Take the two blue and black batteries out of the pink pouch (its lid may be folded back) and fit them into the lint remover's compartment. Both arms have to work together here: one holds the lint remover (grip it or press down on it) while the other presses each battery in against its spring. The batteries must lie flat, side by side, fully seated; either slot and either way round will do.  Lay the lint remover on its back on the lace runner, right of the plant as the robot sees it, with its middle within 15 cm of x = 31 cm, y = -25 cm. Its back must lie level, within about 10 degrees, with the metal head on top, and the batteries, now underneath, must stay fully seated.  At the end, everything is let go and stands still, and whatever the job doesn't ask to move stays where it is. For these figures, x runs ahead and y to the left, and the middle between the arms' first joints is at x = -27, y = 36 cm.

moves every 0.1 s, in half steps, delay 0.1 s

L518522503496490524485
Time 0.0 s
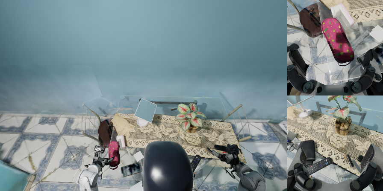C548 R623751354465526590594502535121e605763233 L418779355518560578597503475120e430766232

L535544505492480549486
L567546509492484549477
L569548509492484549484
L571550509492484549476
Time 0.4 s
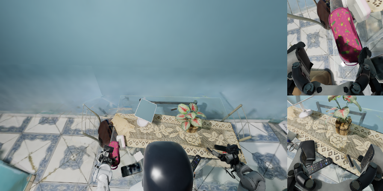C548 R623751354465526590594502535121e605763233 L421787355483565574592536489098e438767232

L571554509490484549484
L569556511490484549477
L567556511490482551484
L547536509494492527491
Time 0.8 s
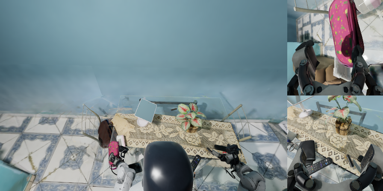C548 R623751354465526590594502535121e605763233 L431796356447555564571570499069e445770238

L529516508e521502510
Le512500499
hold
hold
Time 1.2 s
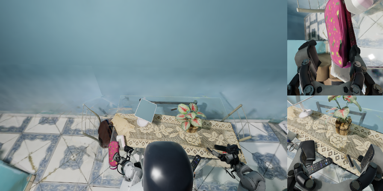C548 R623751354465526590594502535121e605763233 L436799357443553563567574499064e449772242

hold
L492514499
L486524497
L482530495498498502500
L482530497e506498496
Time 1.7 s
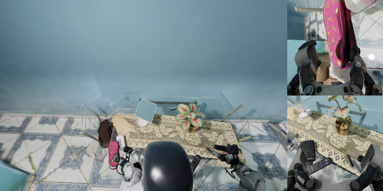C548 R623751354465526590594502535121e605763233 L434802357442553562567574499064e449771241

L482524497e504498494
L481518493
L480512496
L480506496
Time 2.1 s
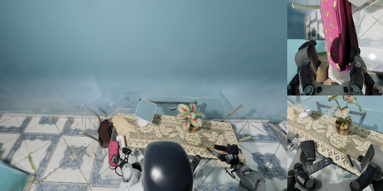C548 R623751354465526590594502535121e605763233 L431806357442553562567575499064e449771240

L488496499
L498488500
L496476502
L492470501
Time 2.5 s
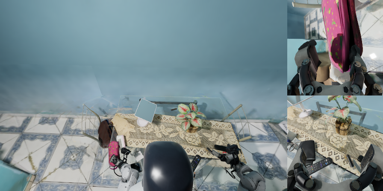C548 R623751354465526590594502535121e605763233 L429806356442553562566575499064e448771240

L482462499502500496500
L474460496501500492500
L464460497503502484500
L460466495504504476500
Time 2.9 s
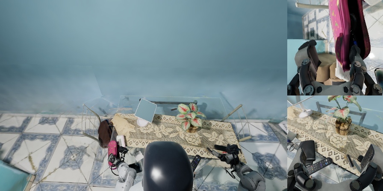C548 R623751354465526590594502535121e605763233 L425799356445556562571571498064e446770238

L451468494508502473500
L449472492506502473500
L445478492506502473500
L443482492506500473500
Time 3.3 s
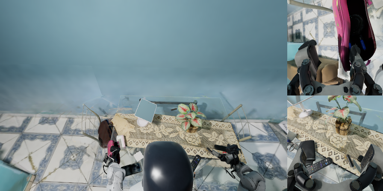C548 R623751354465526590594502535121e605763233 L418795355461564566584554497064e442769235

L441490490506500475500
L441494492506500475500
L441502490504500476500
L443508490506500475500
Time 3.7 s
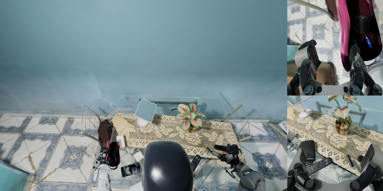C548 R623751354465526590594502535121e605763233 L409794354474568569593537497064e440768233

L492504497504492480500
L540500499501486482500
L565494509503492482500
L565492509505492484500
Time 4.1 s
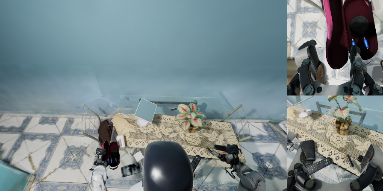C548 R623751354465526590594502535121e605763233 L409796352483570569598521503064e443769234

L565492507503490484500
L565494507503492484500
L537494507503496492500
L531496506502496494500
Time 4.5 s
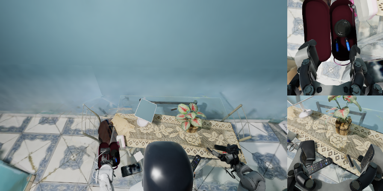C548 R623751354465526590594502535121e605763233 L419795353485571569599511510064e451769235

L530496504501494492500
L535494505501496490500
L524494504502498494500e496500496
L520494504504498496500e488498495
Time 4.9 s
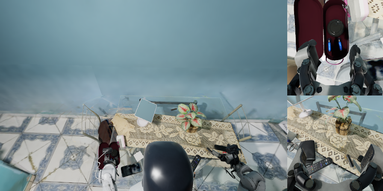C548 R623751354465526590594502535121e605763233 L426795353487572569599505513064e454769235

L518498501
L516498501500500496500
L512496501
L512494505502498496500
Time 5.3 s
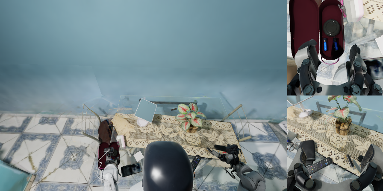C548 R623751354465526590594502535121e605763233 L429795353488572569599503514064e454769234

L514496505
L510496503502498498500e486500497
L506496502e484500497
hold
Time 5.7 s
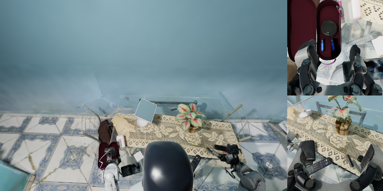C548 R623751354465526590594502535121e605763233 L430795354488571569599501516064e453769234

hold
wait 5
L510508527498498498500
L520516555494494498500
L524514558496496498500
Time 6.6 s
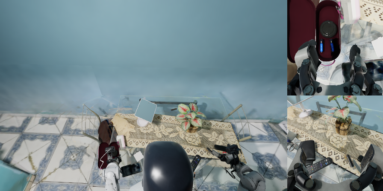C548 R623751354465526590594502535121e605763233 L431795355488572568599501517064e453770236

L529512560498496498500
L524518558496494498500
L526514556496496496500e497510562
L515506533e489506539
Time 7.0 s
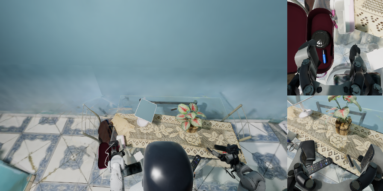C548 R623751354465526590594502535121e605763233 L436799368485575565598500521064e455773250

L510504527498498500500
L512508529
L514508529498498500500
L510506523
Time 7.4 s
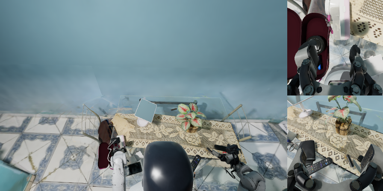C548 R623751354465526590594502535121e605763233 L438801374484576563597501523064e454774257

L509504519498500498500
L507504516
L507502514e491500515
L505504512498498500500e489500515
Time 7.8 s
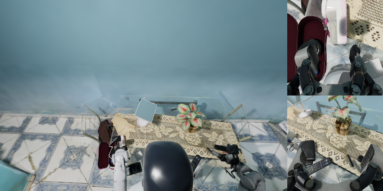C548 R623751354465526590594502535121e605763233 L440802377484576563597500524064e454774261

L505502512
L505502514
L503502510
L502502506
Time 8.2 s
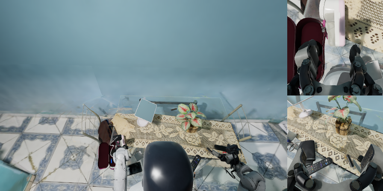C548 R623751354465526590594502535121e605763233 L441802379484577562597501524064e453774263

L500500502
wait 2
L501518508492498497500
L501532514486498495500
L501532516486498495500
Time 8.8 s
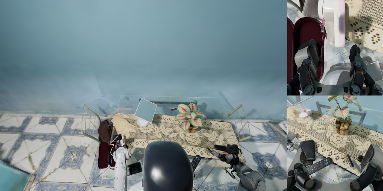C548 R623751354465526590594502535121e605763233 L441805380484579559597501525064e453774266

L501518510494500496500
L501514508
L499518508
L500520506
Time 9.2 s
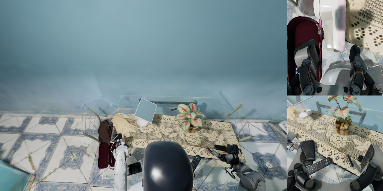C548 R623751354465526590594502535121e605763233 L441809382486582555597500525064e453774270

L500514506
L500512506
L500510506
L500512504
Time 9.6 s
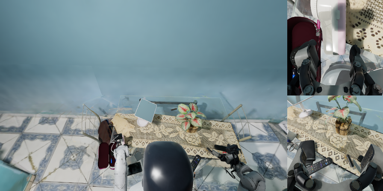C548 R623751354465526590594502535121e605763233 L441812383486582555597500525064e453774270

L500512504
L500508504
L500502502498500500460
L500500502500500500460
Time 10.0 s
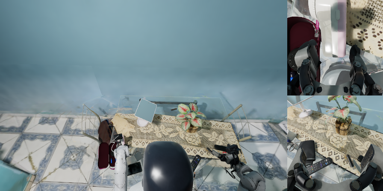C548 R623751354465526590594502535121e605763233 L441814384486582555597500525058e453774271

L500500500500498500460
L500502500500498500460
L502502500500500500460e492500501
L500500500500500500460e490500501
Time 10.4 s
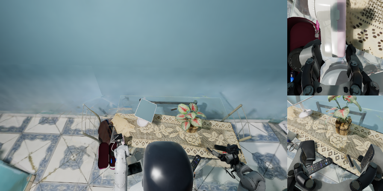C548 R623751354465526590594502535121e605763233 L441814384485582555597500525048e453774271

hold
hold
hold
hold
hold
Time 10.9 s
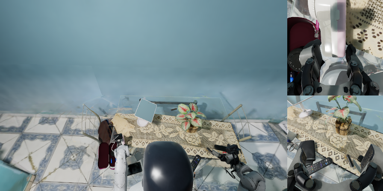C548 R623751354465526590594502535121e605763233 L441814384485582555597500525048e452774271

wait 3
R453504510496490494500 L506454500
R405506519493478486500 L512406499
R381506523493472482493 L521382510517516515490
R383506521491474483493 L531394510526530528490
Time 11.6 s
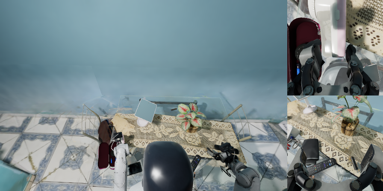C548 R611752357459532586590498544120e607762235 L442802384485582555597502523048e451774272

R381506521491472485492e542482525 L536432497527538538490
R381504521493472484495e547478537 L536452495531542542490
R381506521493472482493 L535472489529544542490e453500429
R381506521493472482495 L533478489529544542490e445494436
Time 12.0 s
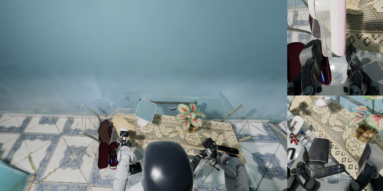C548 R587754362448542575580492560110e615759242 L449787385483563576596527499048e444774264

R383506521493472482494 L533482489529542542490
R383506521491472483500 L533484489529542542490
R383506521491472483494 L535486489529542542490
R385504521493472482495 L531488490529542542490
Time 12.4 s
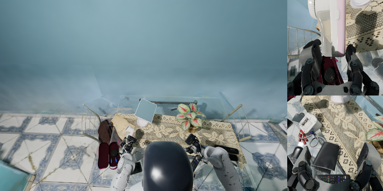C548 R563756366441554561566488574103e624753259 L456782384493539592580558482048e430771254

R387504522493472484493 L531490492529542542490
R386500525495474484500 L529490492529542544490
R384498527495474484494 L531488492529542544490
R380496525495472484500 L531488492529542544490
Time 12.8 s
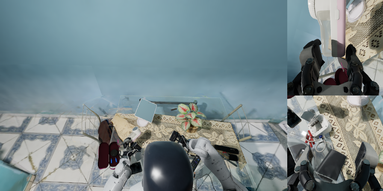C548 R540759370439565545549486586095e621751284 L464777383514517597550584478048e415765252

R382498525493472484494e429480622 L532488494529542542490
R381498523493474486500e430464614 L530484496529540542490
R388500526493474484494 L528484496531540542490
R386502525493474484500 L530482496531542542490
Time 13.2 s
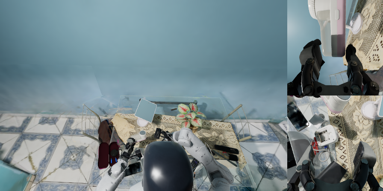C548 R516760375439574529530487595088e605749307 L471774380541505591516598488048e403758256

R385502523493474484494 L528484496531542544490
R385504521493474484495e404432577 L528482498531542544490
R433500513495486490500e447446548 L514490501518522525490
R483498509500496494500 L502494504506504506490
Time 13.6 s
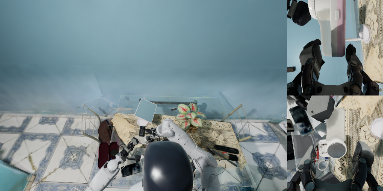C548 R494761378442580515512491599082e588741322 L478772378564503577487599507048e396752263

R502500504
hold
hold
hold
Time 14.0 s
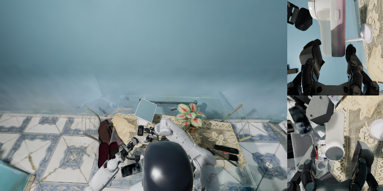C548 R492761379444582514511491599081e585739324 L478772379565502576485598510048e396752264

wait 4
R486522503
R474538506
R474544502
R486524501e511482507
R488520503e515474509
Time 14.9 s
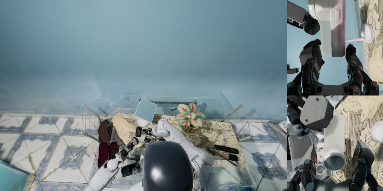C548 R489766380444582514510490599081e583740324 L478771379565502576485598510048e396752264

R495518510
R492520505
R490516503
R490516503
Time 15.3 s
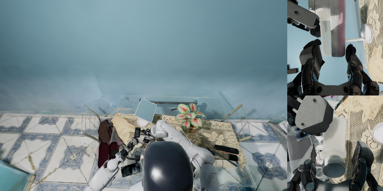C548 R486770381444582514510491599081e584737326 L478771379565502576485598510048e396752264

R492514501e502490504
R492512501e504488504
R496512504
R496510504
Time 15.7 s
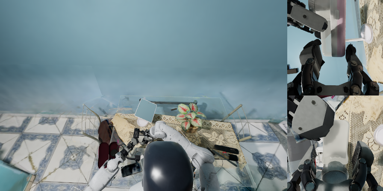C548 R484773381444582513510491599081e583736326 L478771379565502576485598510048e396752264

R496504502500500502460
R498502500500500502460
R500502500500500500460
R500502502500500500460
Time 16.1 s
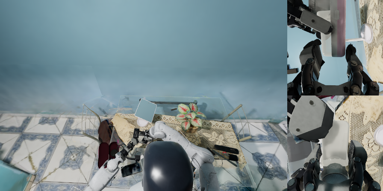C548 R484774381444582513510491599058e583736326 L478771379565502576485598510048e396752264

R500502502500500500460
R502500502500500500460
hold
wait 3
L500498500500500500524
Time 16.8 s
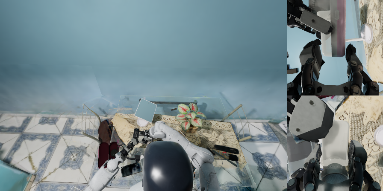C548 R484774381444582513510491599058e583736326 L478772379565502576485598510048e396752264

L500498500500500500524
L500500500500500500521
L498502502500500500505
hold
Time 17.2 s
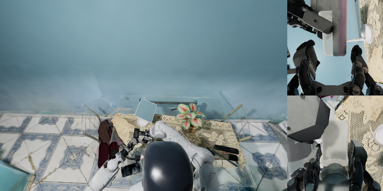C548 R484774382444582513510491599058e583736326 L478771378565502576485598511070e396752264

hold
hold
L467500466496500502500
L437500435492498505500
L436510443477496518495
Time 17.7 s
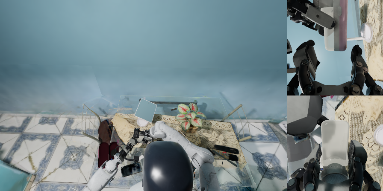C548 R484774382444582513510491599058e583736326 L474770375565503576485598509071e392747262

L451514462464494527495
L458504479454492534494
L461506485445492540500
R502494496482506521490 L462498495445492542493
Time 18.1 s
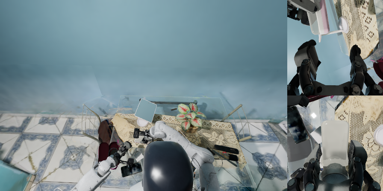C548 R484774381444582513510491599058e583737326 L462776368555540573465591476065e382730260

R506486494463512541490 L462492505447492540495
R518490503457518545490 L465490509447490538492
R516488501457518545490 L467492511447490538495
R516490499457516545490 L461492515447492542493e506296666
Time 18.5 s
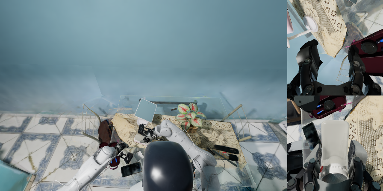C548 R484770380423564500516519597058e587741322 L455779367534580550447560441058e382727273

R512498503476510526490 L446502508457492537495e505306626
R512498503474510526490 L408506507442484554500e545250647
R508484497463512541490 L368520502427484566493e598208663
R516492501457516543490 L333530498414488579493e672180680
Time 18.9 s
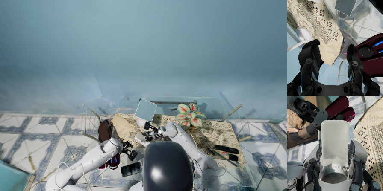C548 R485767379411545494515541590058e589746319 L462780366532588534440547435052e383715289

R516494499455516543490 L295552491435506565489e627232621
R514490499455516547490 L253562496460522549493e583284560
R516492499457516545490 L239572496488534521492e526354496
R514492499455514545490 L266586475504550494495e485430461
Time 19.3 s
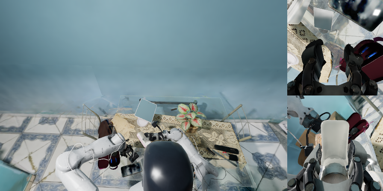C548 R488764378401511495504571571058e590755312 L463792358524597503427520435041e394694308

R512490497455514547490 L321600441508560471493e464504455
R512492497457514545490e476550446 L388608418507560459495e466556470
R512492495455514545490 L443572440502534474500
R512488495455514547490 L472534468497508492500
